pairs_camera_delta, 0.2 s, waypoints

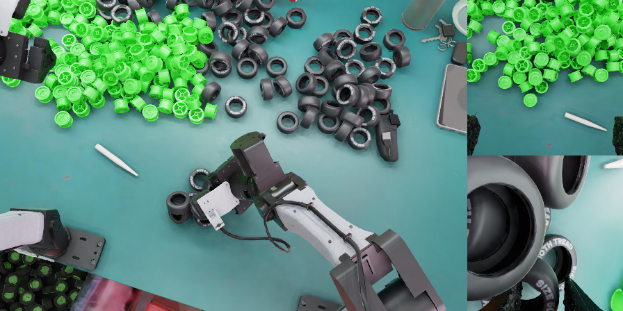R -45 60 918, -63 3 78, -46 -82 -34, 32. L -343 -167 716, 12 -17 98, 96 26 -7, 94. Camera 936, 0 -29 -96

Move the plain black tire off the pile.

R: position x=-4 y=-13 z=-3 rotation rx=+2.6 ry=-0.7 rz=+1.3 grip=-30
